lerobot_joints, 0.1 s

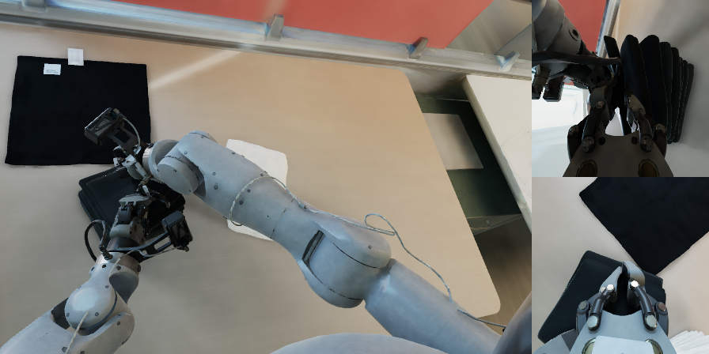R joints -21 -110 16 -23 -38 -4 35, 554 190 97, 42 48 -77, 76 -65 1, 0. L joints 74 -45 -35 -105 114 18 -25, 445 147 127, 90 -31 -29, -40 -36 -85, 10. Camera 145 205 870, 39 -38 -84, -18 -92 34
{"right_j1.pos": -21.4, "right_j2.pos": -109.8, "right_j3.pos": 16.2, "right_j4.pos": -23.1, "right_j5.pos": -38.2, "right_j6.pos": -4.2, "right_j7.pos": 35.3, "right_grip.pos": 0, "left_j1.pos": 74.4, "left_j2.pos": -44.6, "left_j3.pos": -35.3, "left_j4.pos": -104.9, "left_j5.pos": 114.0, "left_j6.pos": 17.6, "left_j7.pos": -24.7, "left_grip.pos": 8}

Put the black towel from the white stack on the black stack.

{"right_j1.pos": -21.6, "right_j2.pos": -109.8, "right_j3.pos": 16.1, "right_j4.pos": -23.0, "right_j5.pos": -38.1, "right_j6.pos": -4.4, "right_j7.pos": 35.6, "right_grip.pos": 0, "left_j1.pos": 74.3, "left_j2.pos": -44.7, "left_j3.pos": -35.3, "left_j4.pos": -105.0, "left_j5.pos": 114.0, "left_j6.pos": 17.6, "left_j7.pos": -24.8, "left_grip.pos": 0}
